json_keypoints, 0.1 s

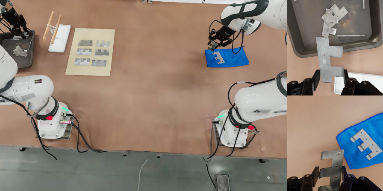R 459 -427 140, -1 25 -97, -37 -90 -23, 51. L 463 765 157, -14 -8 -99, 99 1 -14, 51. Camera -285 1 1067, 37 0 -93, 4 -100 2
{"right": {"points": [460.1, -457.0, 256.5, 472.2, -394.6, 148.7, 446.0, -458.8, 132.2]}, "left": {"points": [480.1, 775.4, 275.4, 498.5, 765.9, 151.9, 427.8, 764.8, 162.2]}}

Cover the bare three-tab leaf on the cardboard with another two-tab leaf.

{"right": {"points": [466.7, -441.2, 266.1, 477.4, -380.6, 159.9, 452.4, -423.6, 145.5]}, "left": {"points": [484.6, 737.1, 298.3, 495.5, 728.6, 176.3, 443.7, 728.1, 182.9]}}
